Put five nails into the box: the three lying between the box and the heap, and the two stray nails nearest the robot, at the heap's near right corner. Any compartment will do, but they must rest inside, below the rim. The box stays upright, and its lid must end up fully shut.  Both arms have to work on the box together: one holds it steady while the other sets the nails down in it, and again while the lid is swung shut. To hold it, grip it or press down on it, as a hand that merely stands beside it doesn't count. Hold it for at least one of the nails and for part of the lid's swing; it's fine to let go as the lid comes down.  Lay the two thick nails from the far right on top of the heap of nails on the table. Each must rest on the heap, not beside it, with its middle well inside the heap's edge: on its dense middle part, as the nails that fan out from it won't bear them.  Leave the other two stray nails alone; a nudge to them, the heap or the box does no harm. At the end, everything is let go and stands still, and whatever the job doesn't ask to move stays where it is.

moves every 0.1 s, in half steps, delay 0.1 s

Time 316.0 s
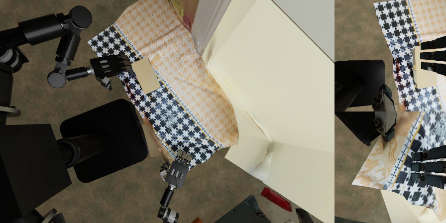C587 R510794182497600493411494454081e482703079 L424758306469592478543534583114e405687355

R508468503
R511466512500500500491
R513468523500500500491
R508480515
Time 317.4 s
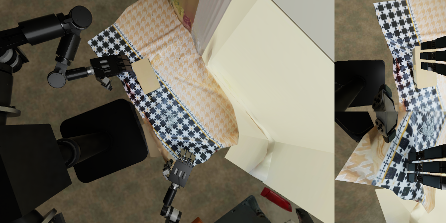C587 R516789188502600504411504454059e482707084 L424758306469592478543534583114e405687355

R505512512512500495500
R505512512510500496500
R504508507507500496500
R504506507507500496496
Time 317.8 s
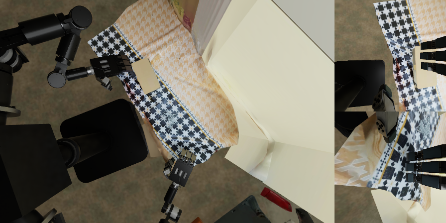C587 R517791190505599511411509454060e480711088 L424758306469592478543534583114e405687355

R505506509507500496500
R502508509506498498500
R501508507506498498500
R502506506506500498500
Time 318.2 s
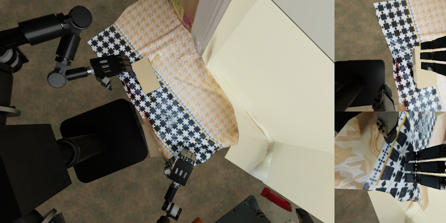C587 R518793191507598516412514455055e479715092 L424758306469592478543534583114e405687355

R504504507506500498500
R502504506
R501504504504500499500
R503504503
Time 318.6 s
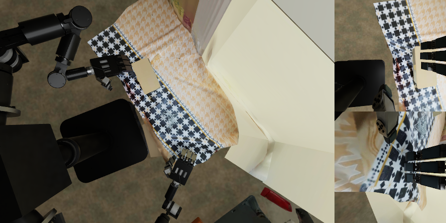C587 R519794192509598520412517455055e477718095 L424758306469592478543534583114e405687355

R500504503
R498504501
R498504501
R498504501
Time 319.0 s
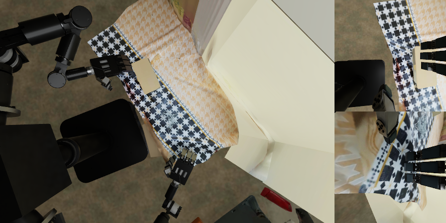C587 R519794192509597521412517456055e477719097 L424758306469592478543534583114e405687355

R498506501
R500506500
R498504501
R498504501
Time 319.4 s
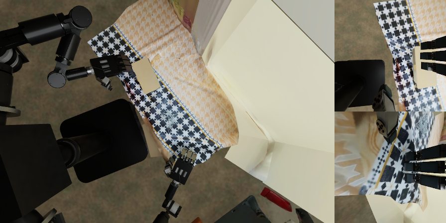C587 R519796192509597521412517456055e476720098 L424758306469592478543534583114e405687355

R500504500
R500504500
R498504501
hold
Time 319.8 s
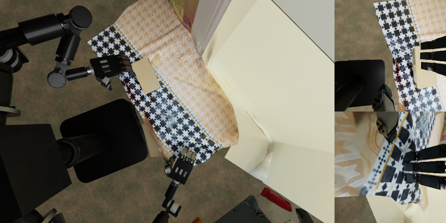C587 R519796192509597521412517456055e476721099 L424758306469592478543534583114e405687355

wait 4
R500500503
R501500504500500497500
R501500504
R501500504
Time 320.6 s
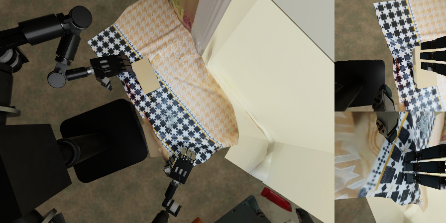C587 R519797193509597521412518455055e475721099 L424758306469592478543534583114e405687355

R500500503500500500491
R500500503500500500491
hold
hold
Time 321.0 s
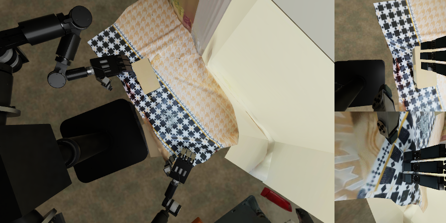C587 R519797193510597521412518455045e475721100 L424758306469592478543534583114e405687355

hold
hold
R500502500
R500504500
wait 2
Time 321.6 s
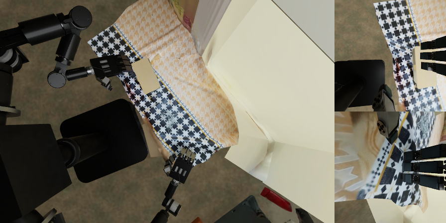C587 R519797194509597521412518455045e475721100 L424758306469592478543534583114e405687355

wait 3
R502500499
R503502497500502500500
R505500496
hold
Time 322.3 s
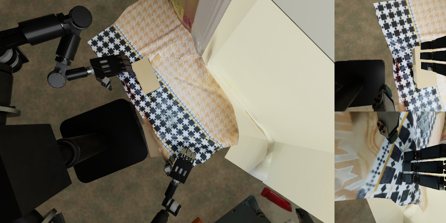C587 R519797193510597521412519456045e475722102 L424758306469592478543534583114e405687355

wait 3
R500500500500488503500
R500502497500476503500
R502500499499484498500
hold
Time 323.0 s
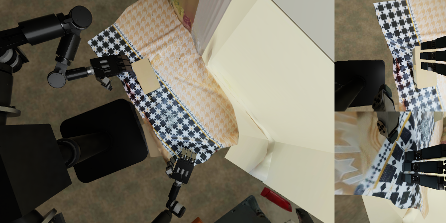C587 R520797192506597522416517448045e476721105 L424758306469592478543534583114e405687355

hold
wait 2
R498500501
R497500503
R497500503502502499500
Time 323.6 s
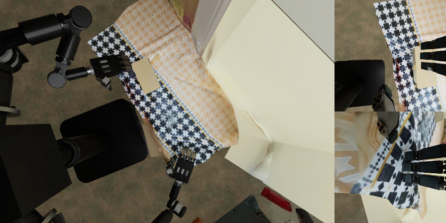C587 R520797193507597522417517447045e476721106 L424758306469592478543534583114e405687355

hold
hold
hold
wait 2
R500500500500500500489
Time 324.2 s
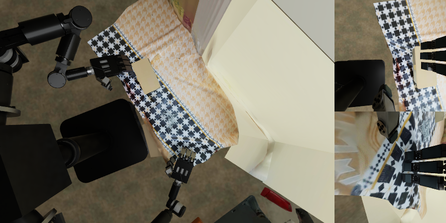C587 R519798193508597522417518448045e476721106 L424758306469592478543534583114e405687355

R499500498500500500489
R498500501
hold
hold
